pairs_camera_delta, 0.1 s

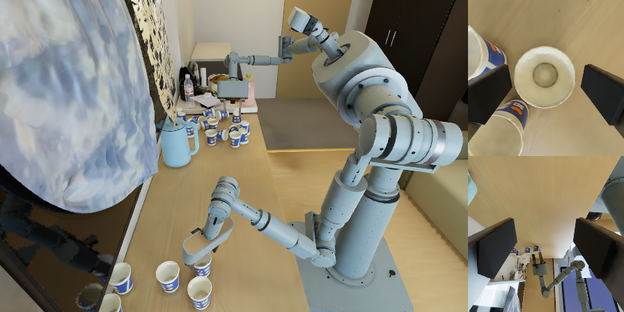R -8 -202 1298, -1 100 -6, 100 1 -1, 66. L -103 319 821, -23 64 74, 74 -38 55, 83. Camera 813, 0 -83 -57

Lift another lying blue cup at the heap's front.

R: position x=+3 y=+4 z=+1 rotation rx=+0.1 ry=-0.3 rz=+0.0 grip=-1 | L: position x=+4 y=-27 z=-30 rotation rx=-0.6 ry=-0.2 rz=+0.0 grip=-1
